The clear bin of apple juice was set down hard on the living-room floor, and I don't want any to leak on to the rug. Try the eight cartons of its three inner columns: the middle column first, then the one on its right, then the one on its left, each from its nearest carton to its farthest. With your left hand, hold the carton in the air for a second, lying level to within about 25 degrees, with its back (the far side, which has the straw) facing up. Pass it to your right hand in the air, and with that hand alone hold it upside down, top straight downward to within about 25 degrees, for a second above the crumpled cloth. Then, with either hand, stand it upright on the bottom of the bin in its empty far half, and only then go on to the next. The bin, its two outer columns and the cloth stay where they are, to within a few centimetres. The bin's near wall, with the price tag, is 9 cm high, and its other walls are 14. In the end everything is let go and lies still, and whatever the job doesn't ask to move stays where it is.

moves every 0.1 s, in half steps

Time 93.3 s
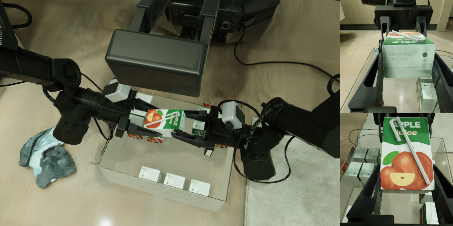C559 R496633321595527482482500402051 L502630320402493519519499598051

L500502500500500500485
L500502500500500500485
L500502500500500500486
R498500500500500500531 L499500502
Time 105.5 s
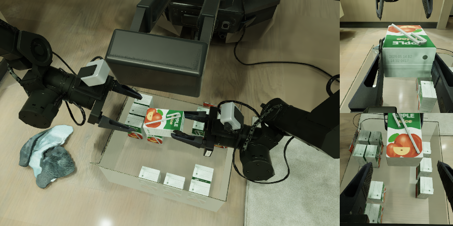C559 R482626324590541483481499402080 L502631320402494518519499598050

hold
hold
R504502499
R510506498
R520510497
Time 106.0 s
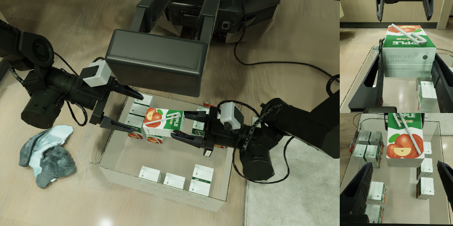C559 R484627324589541483481500402080 L502631320402494519519499598050

R527514494
R537518491
R545520489
R543518492
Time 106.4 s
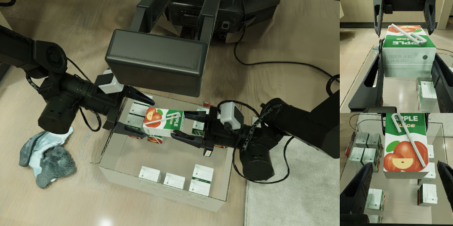C559 R491631323589542483481500402080 L502631320402494519519499598050

R537516493
R525510494
R517506494
R507502496500500500460
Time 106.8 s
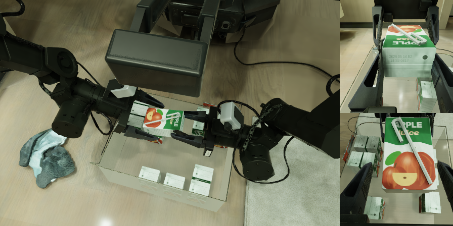C559 R495633322590541483482500402073 L502631320402494519519499598050

R503502497500500500460
R501500498500500500469
R501500498500500500485
R502500500500500500486
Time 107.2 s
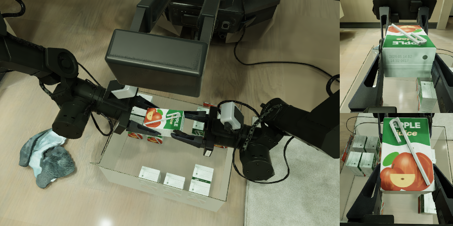C559 R495633321589541483481499402051 L502631320402494519519499598050

R502500500500500500486
L502500500500500500531
L504500499500500500531
R492498502 L504502499501500498522
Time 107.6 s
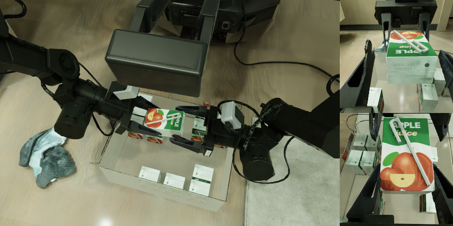C559 R496634322589542484482501402051 L502630320402493519519500598078

R484494500 L504506499
R453496501500500508490 L504508499
R427496503500500518490 L504508501
R391494501504502542490 L504508501
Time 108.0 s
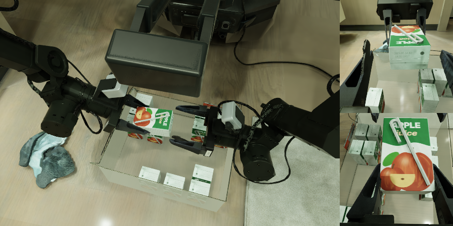C559 R486635323585551485482501402051 L502629320402492519519500598079

R370494498508502562490 L502508501
R359486494510500570490 L502504500
R355486493509500574490 L500504502
R352486492510500576490 L500502502
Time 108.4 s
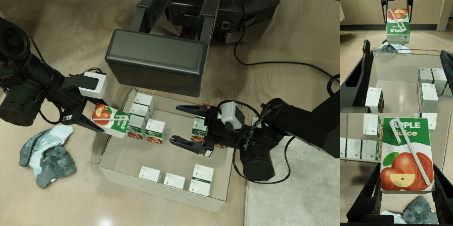C559 R459635325550587493482502402051 L502629320402493519519499598079

R355486493510500576490
R355486493510500576490
R355488493510500576490
R355492495512500575490
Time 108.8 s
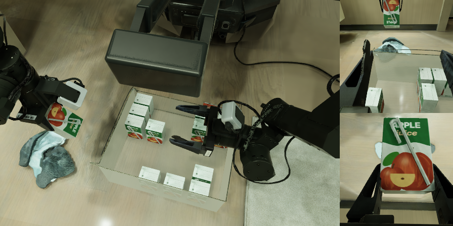C559 R430634324498600501482501402051 L502629320402493519519499598079

R358496499511500573490
R379522502511500563490
R397548506511500555490
R430554508508500535490
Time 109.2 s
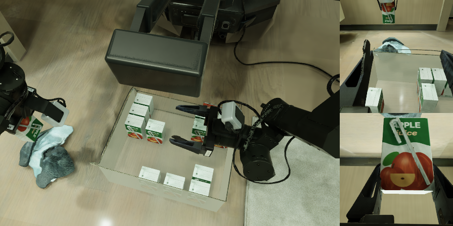C559 R409639325460591508482500402051 L502629320402493519519499598079

R455546509505500521490
R476520504500500510490
R486504501499500506490
R492494500
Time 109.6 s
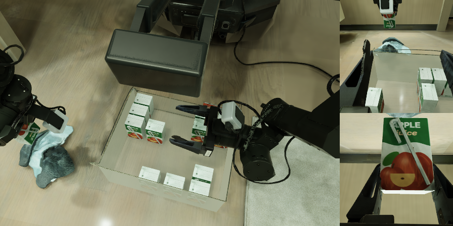C559 R406644325455589509482500402051 L502629320402493519519499598079

R492492500
R492494500
R492494500
R494494499
R496494499
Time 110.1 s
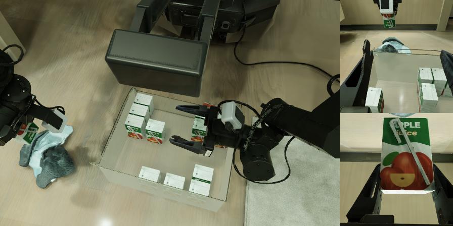C559 R405644325454588509482500402051 L502629320402493519519499598079

R498496499
hold
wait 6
R508484498499500496490
R518470496498500490490
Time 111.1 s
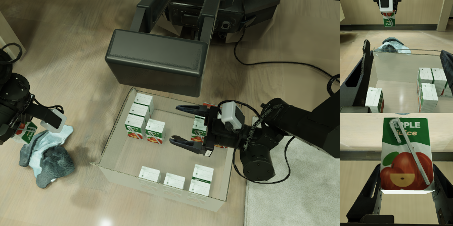C559 R405642325454589509482500402051 L502629320402493519519499598079

R547452491494500473490
R573444489492502459490
R599460491488502441490
R616482493486500431490
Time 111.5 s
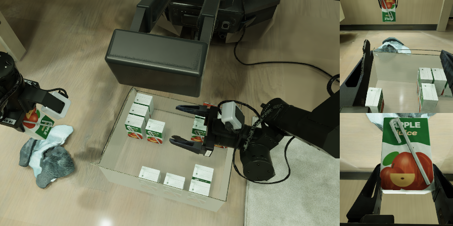C559 R420634323485599503481500402051 L502629320402493519519499598079

R622498496485500428490
R626504501488500425490
R626508501488500423490
R626510501486500425490
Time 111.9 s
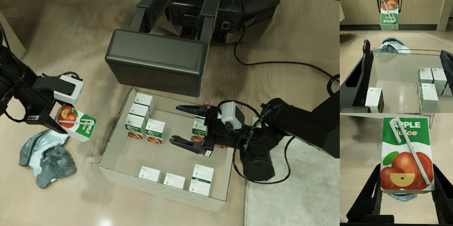C559 R445633322537593491481498402051 L502629320402493519519499598079

R624512504488500425490
R627512509490498424490
R629510507490500422490
R630508504489500420490
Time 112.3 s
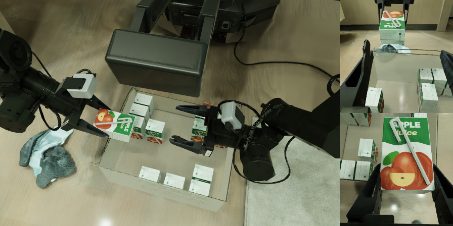C559 R469634321578561483481498402051 L502629320402493519519499598079

R625506506490498430490
R618504505492498438490
R603492502496498458490
R588486498498498476490
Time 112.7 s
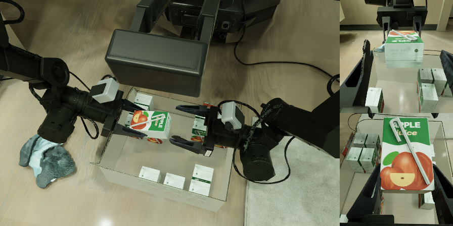C559 R489636322593532482481501402051 L502629320402493519519499598079

R562478492497498486490
R543480492498498490490
R524488498501500494490
R515492503501500494490
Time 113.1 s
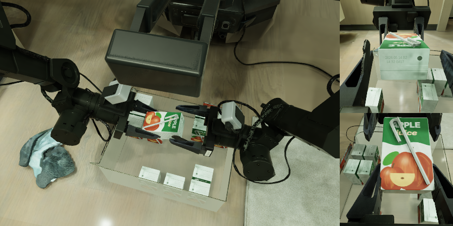C559 R495634320594529481481500402051 L502629320402493519519499598079

R509494504
R509494504
R509494504
R509494504
R507494504
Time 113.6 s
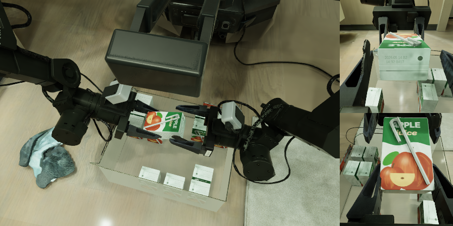C559 R496634320594528481481500402051 L502629320402493519519499598079

R504496501
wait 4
L501502496
L503504493
L501502496500500500460
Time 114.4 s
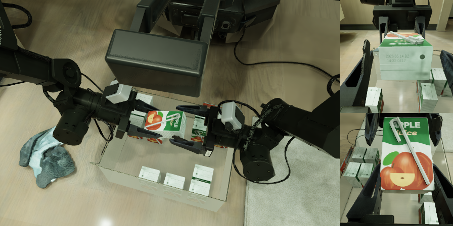C559 R496633320594527482481500402051 L502630320402493519519499598073

L499502496500500500460
L500502498500500500469
L500500498500500500485
L500500498500500500486
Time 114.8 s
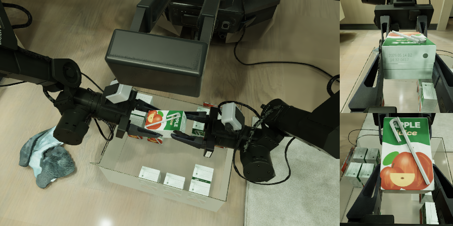C559 R496633321595527482481501402051 L502630319402493519519499598050

L500500498500500500486
R498500500500500500531
R496500501500500500531
R478498503500500502522
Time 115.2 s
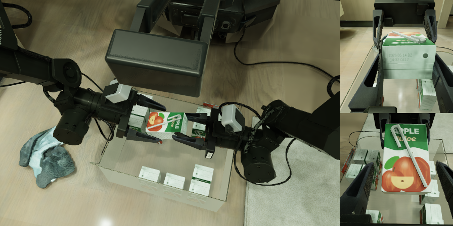C559 R496632320595525482481501402078 L503632319402495519519498598050

R460494505 L498496500
R427484511499500506500 L498500499504496491490
R406476518502500508500 L499506496511492479490
R403470517503502514500 L500514492523484460490
